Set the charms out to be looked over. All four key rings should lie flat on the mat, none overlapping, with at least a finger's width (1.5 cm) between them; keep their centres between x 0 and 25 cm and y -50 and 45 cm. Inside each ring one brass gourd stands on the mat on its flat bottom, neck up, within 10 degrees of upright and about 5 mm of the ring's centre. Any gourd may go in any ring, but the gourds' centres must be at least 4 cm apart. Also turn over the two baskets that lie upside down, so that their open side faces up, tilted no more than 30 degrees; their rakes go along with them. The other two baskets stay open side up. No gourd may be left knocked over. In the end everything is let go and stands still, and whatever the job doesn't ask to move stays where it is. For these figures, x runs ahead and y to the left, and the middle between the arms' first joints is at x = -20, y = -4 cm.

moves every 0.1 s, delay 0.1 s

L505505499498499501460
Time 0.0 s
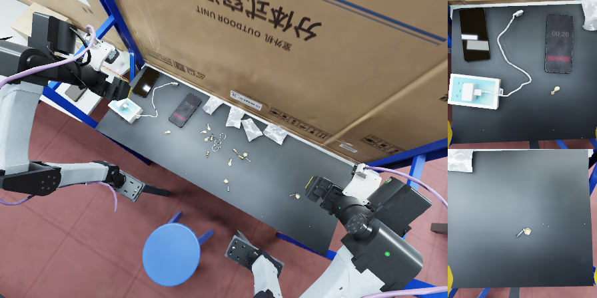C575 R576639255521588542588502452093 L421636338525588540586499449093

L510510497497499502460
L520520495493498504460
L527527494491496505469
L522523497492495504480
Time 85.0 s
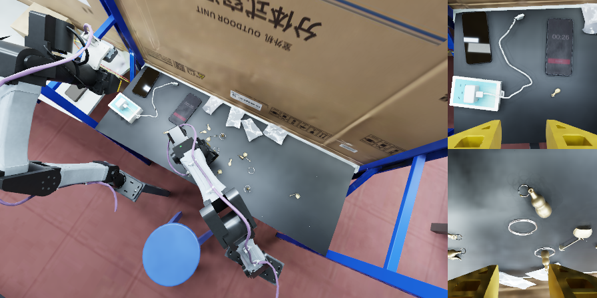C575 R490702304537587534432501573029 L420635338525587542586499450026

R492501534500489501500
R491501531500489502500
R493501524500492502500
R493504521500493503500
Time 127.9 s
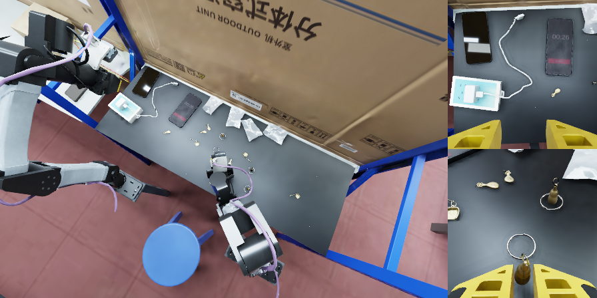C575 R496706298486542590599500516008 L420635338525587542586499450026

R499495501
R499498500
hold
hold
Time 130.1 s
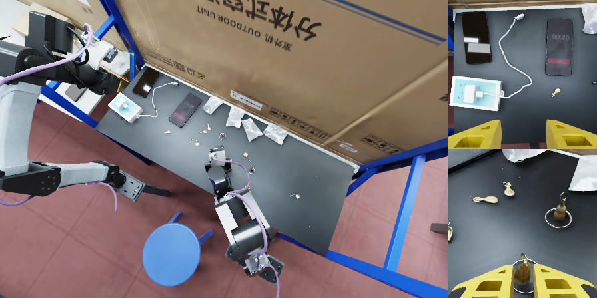C575 R494708305487539591599501514008 L420635338525587542586499450026

R499509506498498499500
R499509506
R499510505498498499500
R500510503498498499500
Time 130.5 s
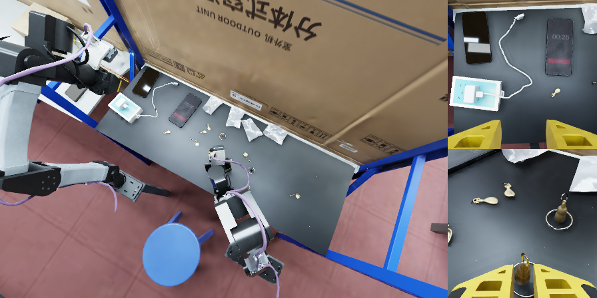C575 R494708306486539591599501514008 L420635338525587542586499450026

R500507501
R500503501
R500503500
R500503499
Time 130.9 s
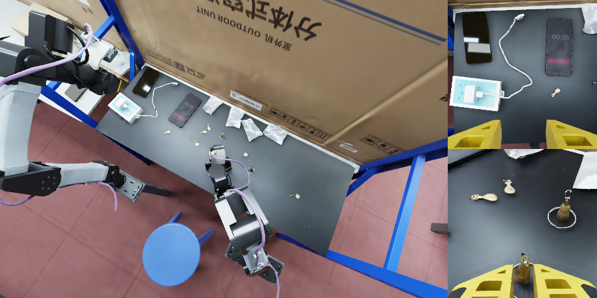C575 R494709307485539591599501516008 L420635338525587542586499450026

R500503499
R501503499
R501503499
R501502499
R500502499
R501503499
R501502499
R501502499
R501502499
R500502499
R500502499
R501502499
R500502499
R500502499
R500502499
R501502499499500500517
R500502499499500500517
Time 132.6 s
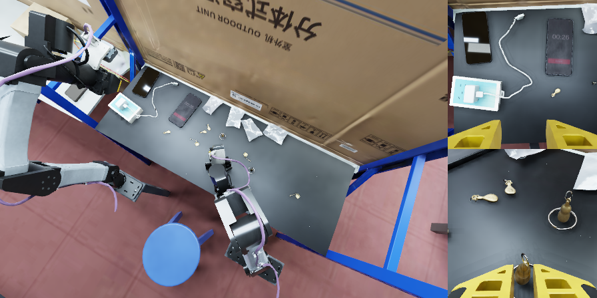C575 R494710307485540591599501516015 L420635338525587542586499450026

R500501499500500500510
R500498500
R499497501
R499496501
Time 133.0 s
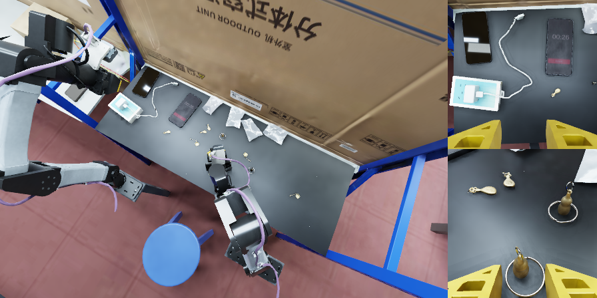C575 R494711306485541590599500516025 L420635338525587542586499450026

R500489501
R499482501
R502468499501500500500
R504454498500501500500
R516445491499504500500
R527448484495506500500
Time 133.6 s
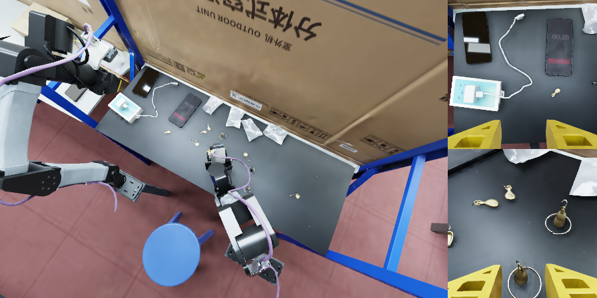C575 R495703306485541590599500516025 L420635338525587542586499450026

R538461476490508499500
R542473470486509498500
R543482465483510498500
R543486463482510498500
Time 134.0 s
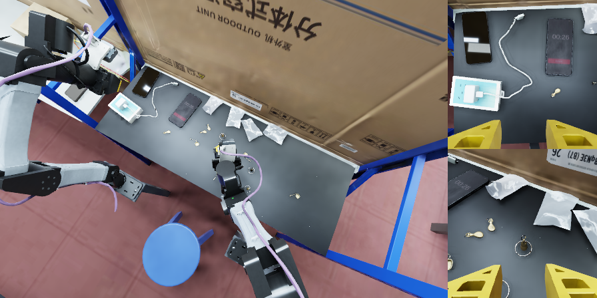C575 R505684303492542590600501508025 L420635338525587542586499450026

R544484463482510499500
R543479465484510500500
R543472466485510501500
R542469465486510502500
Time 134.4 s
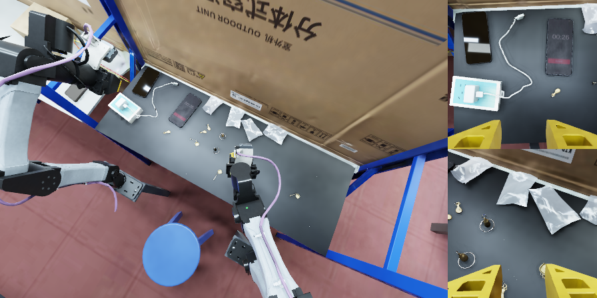C575 R521676292504555583600499495025 L420635338525587542586499450026

R543469462485511502500
R543471460485510503500
R543472458484510503500
R542472457484509503500
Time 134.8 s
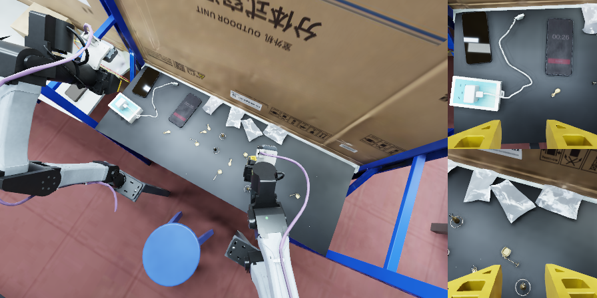C575 R535667285513563576599500483025 L420635338525587542586499450026

R540470456484508503500
R538469456485507503500
R538469455485507504500
R536470455485506505500
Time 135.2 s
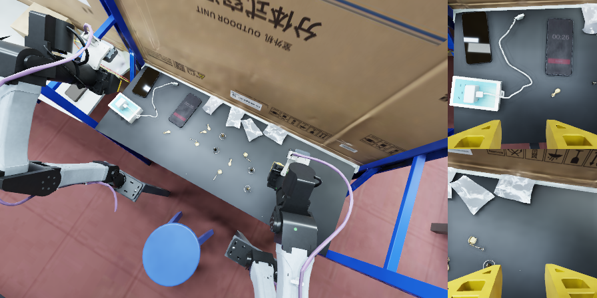C575 R555653274523573565594500466025 L420635338525587542586499450026

R534473457484506506500
R532476457483505507500
R526479460484503507500
R521481463486503507500
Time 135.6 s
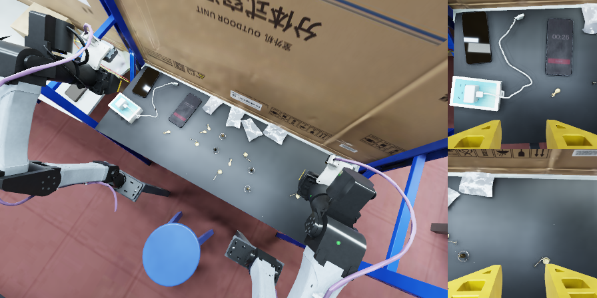C575 R572642264528580552588500453025 L420635338525587542586499450026

R511486468488501506500
R505489473490500506500
R496495480493498505500
R491498486495497504500
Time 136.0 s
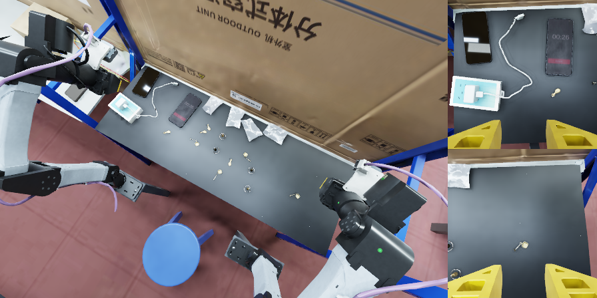C575 R578638257527586544586499449025 L420635338525587542586499450026

R489500490497497503500
R490498493498497502500
R492497494
R493496495
